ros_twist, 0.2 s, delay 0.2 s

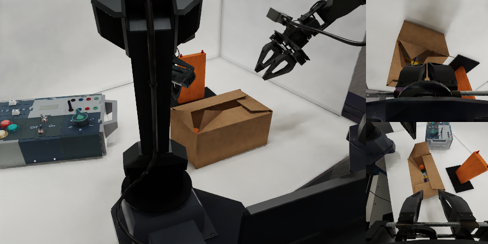R 266 -108 207, 12 70 -71, 98 -18 0, 39. L 242 168 206, 20 -37 -91, 88 47 1, 0. Camera -395 415 586, 76 -33 -56, -39 -92 0

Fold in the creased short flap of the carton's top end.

right_twist: {linear: {x: 0.000, y: 0.000, z: 0.000}, angular: {x: 0.00, y: 0.00, z: 0.00}}
right_gripper: {position: 0.040}
left_twist: {linear: {x: 0.043, y: 0.049, z: -0.076}, angular: {x: -0.25, y: -0.10, z: -0.25}}
left_gripper: {position: 0.000}
